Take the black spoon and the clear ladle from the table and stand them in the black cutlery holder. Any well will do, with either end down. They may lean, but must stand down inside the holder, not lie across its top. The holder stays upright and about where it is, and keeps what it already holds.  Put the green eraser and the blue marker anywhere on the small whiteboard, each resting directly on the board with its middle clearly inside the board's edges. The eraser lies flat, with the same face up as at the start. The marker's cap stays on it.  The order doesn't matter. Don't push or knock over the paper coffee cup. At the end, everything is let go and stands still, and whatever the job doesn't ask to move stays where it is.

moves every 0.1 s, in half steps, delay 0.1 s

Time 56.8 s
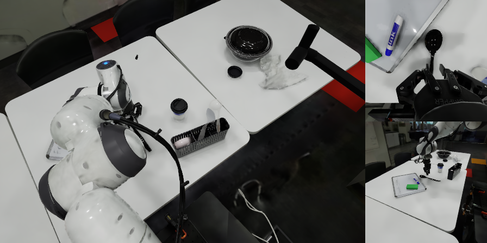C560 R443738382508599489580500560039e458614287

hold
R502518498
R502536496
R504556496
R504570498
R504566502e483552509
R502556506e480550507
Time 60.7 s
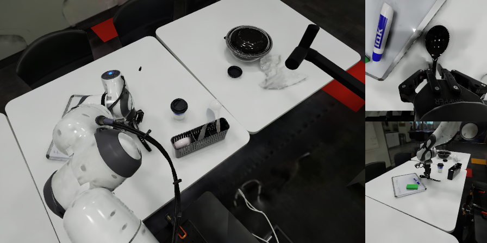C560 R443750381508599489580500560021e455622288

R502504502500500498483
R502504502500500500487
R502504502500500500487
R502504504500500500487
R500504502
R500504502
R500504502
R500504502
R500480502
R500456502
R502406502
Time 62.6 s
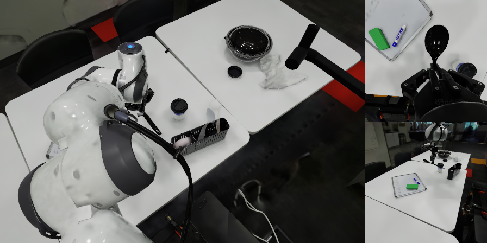C560 R459710385490599506576504565013e468591275

R629374418552480565490
R628380422556482563490
R584406437545486545490
R587410443549488543490
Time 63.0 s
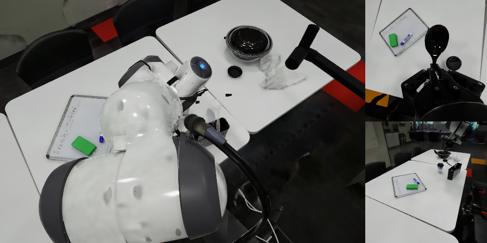C560 R482695378458587526568511572013e489575265

R591418445553484549490
R615420445561484556490
R647430445570486560490
R665440446574490562490
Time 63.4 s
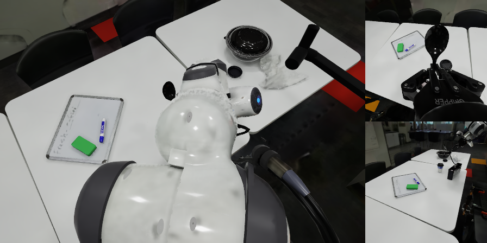C560 R499685372436564543561508579012e503571259

R663466452574492560490
R660496458569494556490
R635528472559494547490
R611550485546494539490
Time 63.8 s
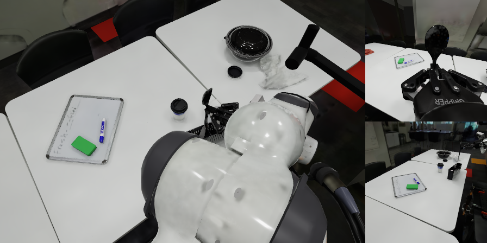C560 R525675363421519559559494581012e516577267

R576556495534492530490
R550548503526490525490
R522530507515490515490
R506514508507492510490
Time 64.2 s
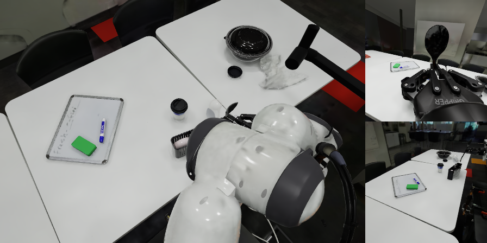C560 R540682360421495561561486578012e528593282

R496500508500492506490
R492492506498494504490
R492492504498496504490
R494494500496496504490
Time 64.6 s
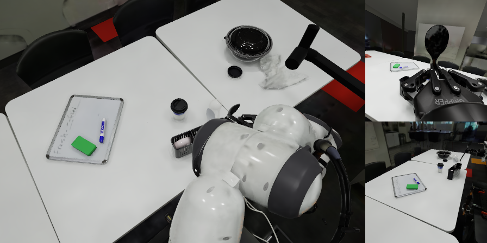C560 R541684361419493559559485579012e530598285

R494496498496496506490
R498496496496498504490
R500498494496498504490
R500498494
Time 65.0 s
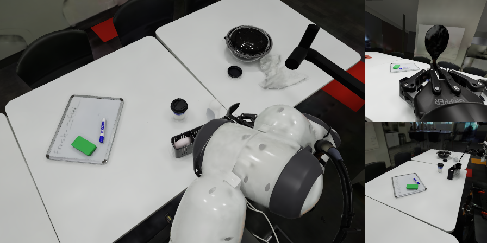C560 R540683361419491558559485579012e531598285

R498498496
R498498498
hold
hold
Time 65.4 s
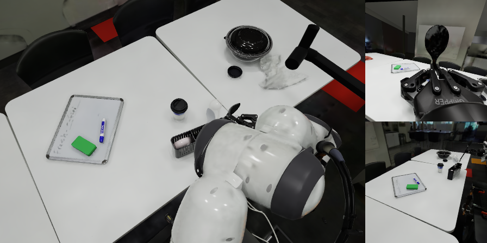C560 R540683361419491558559487580012e531598285

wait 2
R496518504
R494538506
R491560511
R489582513
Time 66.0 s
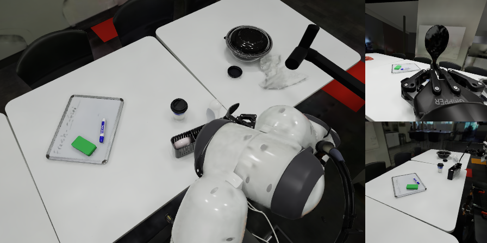C560 R539683361419491557558487580012e531598285

R491592517
R493596518502504496490
R499590522504504494490
R503584524504504494490
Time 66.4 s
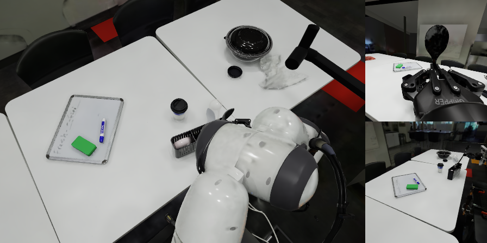C560 R536693361418490556557490582012e533604288

R510576525506506494490
R512570525506506494490
R511566523506506494490
R511564523504506494490
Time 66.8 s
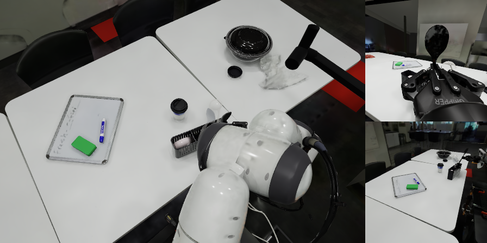C560 R536701363418490556557490582012e534610291

R511560521504506494490
R509558521504506494490
R509556519506506494490
R509554519506506494490
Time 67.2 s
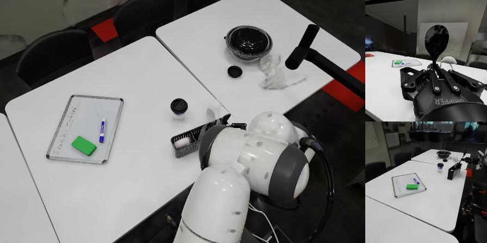C560 R536706364418490556557490582012e536615293

R509546517506506494490
R509538515504506494490
R509530514504506494490
R509524512504506494490
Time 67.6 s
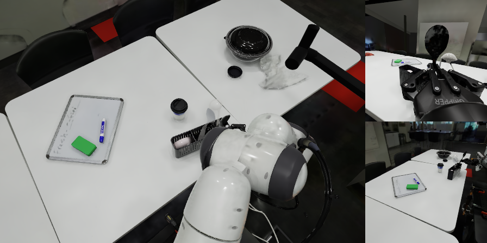C560 R536710365417490555556490582012e536619294

R507524512504506494490
R507524510504506494490
R504522508504506496490
R502516504
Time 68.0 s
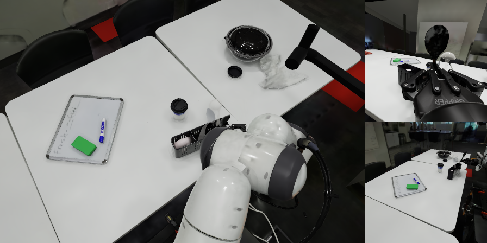C560 R537711366418491557557488581012e536619294

R500510502
hold
hold
R500496502
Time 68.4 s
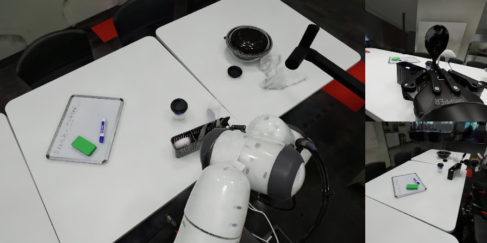C560 R538713367419491558559487580012e537621295

hold
R500498500498500500540
R498498500498500500540
R498498498498500500539
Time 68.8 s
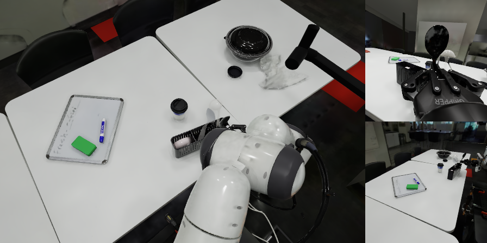C560 R538713367419491558558487580018e537621295

R498498498498500500530
R498498498498500500521
R498498498498500500512
hold
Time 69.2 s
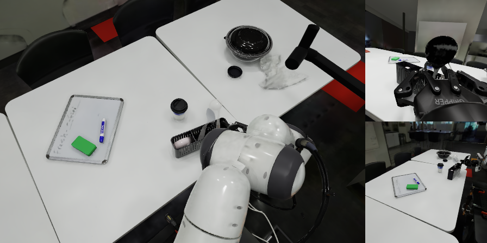C560 R538713367419491558558487580051e537621295

hold
hold
hold
hold
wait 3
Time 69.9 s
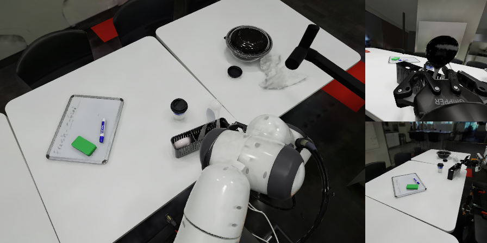C560 R537713367419491558558487580053e536621295

R517498489
R533498476
R560500458
R579498441
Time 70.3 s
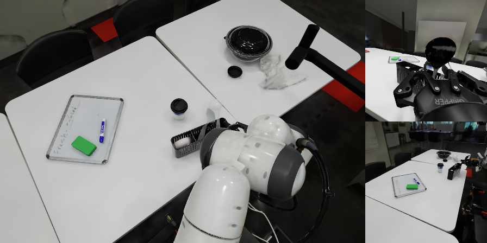C560 R539713366419493559559487580053e537620294

R592496430502498502508
R598494424504496504508
R592498428504494504525
R582502433506492504519
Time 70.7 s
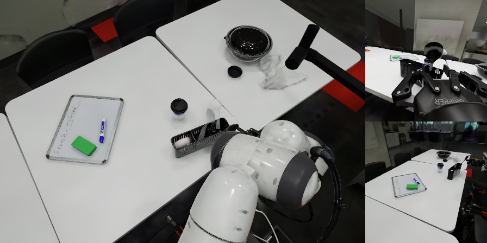C560 R552712357421495561561488578062e543620291

R561508448506490506524
R544510459504490506515
R522512473504488506505
R507512482504488504500
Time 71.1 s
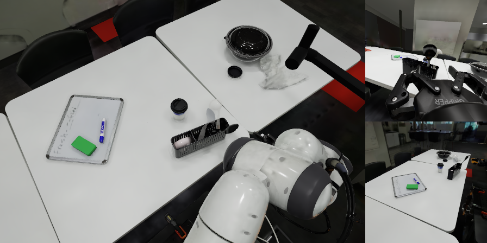C560 R562711351422494562562487577088e548622288

R501510486504488504500
R499508488504490504500
R499508488504490504500
R499508486504490504500
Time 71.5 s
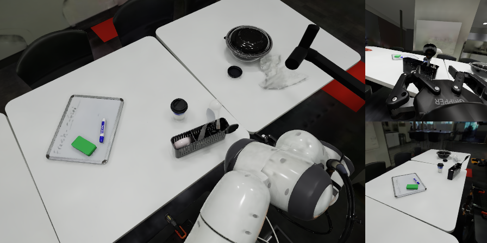C560 R563712350421494561561487578088e549623288

R501508488502492504500
R504506492502494502500
R504502496
hold
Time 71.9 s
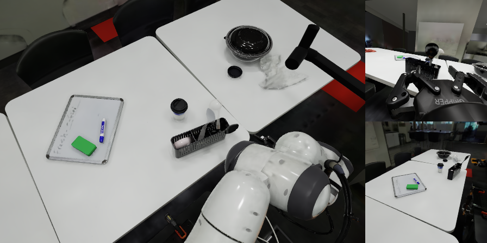C560 R563713349419492558559488580088e550626288

R502496502
R500496502
hold
hold
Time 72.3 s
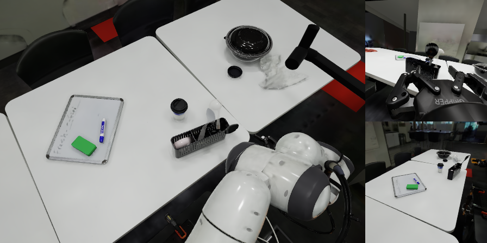C560 R563713349418492557558487581088e551627288

hold
hold
hold
hold
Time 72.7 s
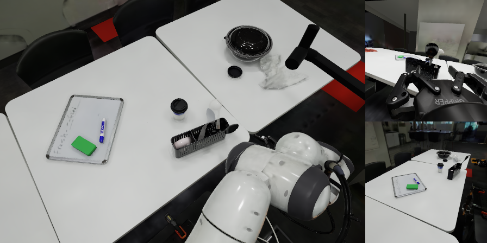C560 R563713349418492557558487581088e551627288

hold
hold
hold
hold
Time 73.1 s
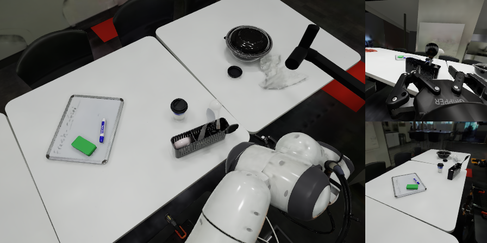C560 R563713349418492557558487581088e551627288

hold
hold
R498496502
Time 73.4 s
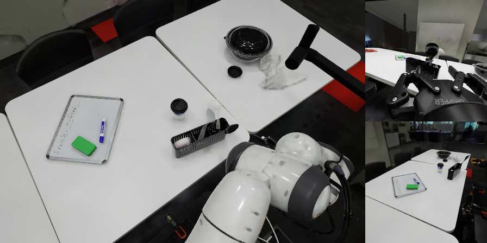C560 R563713348419492557558487580088e551627288

done
